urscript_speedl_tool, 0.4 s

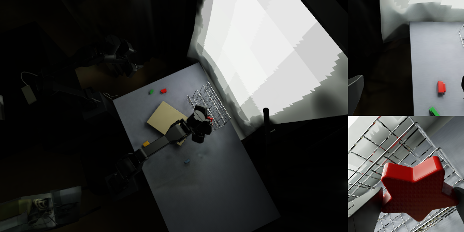R 164 1041 259, 66 66 36, -7 53 -85, 59. L -185 913 545, 70 64 32, 41 0 -91, 86. Camera 1193, -1 96 27, 100 1 0

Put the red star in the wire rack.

speedl(in_tool([-0.033, -0.045, -0.015, 0.14, 0.26, -0.87]), a=5) # right
rq_move(200) # right
speedl(in_tool([0.000, 0.000, 0.000, 0.00, 0.00, 0.00]), a=5) # left
rq_move(0) # left
